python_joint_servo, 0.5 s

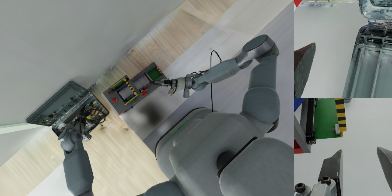R joints -21 32 -80 101 -34 -19 50, 388 -56 323, 70 72 1, 0 -1 100, 34. L joints 8 -21 50 -82 87 -31 -9, 562 338 271, 48 -40 -78, 23 91 -33, 69. Camera 294 68 1283, 4 -4 -100, -68 -74 0
right.servo_j([-0.363, 0.566, -1.403, 1.767, -0.589, -0.335, 0.881])
right.gripper.move(0.034)
left.servo_j([0.132, -0.361, 0.880, -1.424, 1.526, -0.546, -0.158])
left.gripper.move(0.069)

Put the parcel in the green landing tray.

right.gripper.move(0.035)
left.servo_j([0.196, -0.382, 0.831, -1.412, 1.105, -0.551, 0.148])
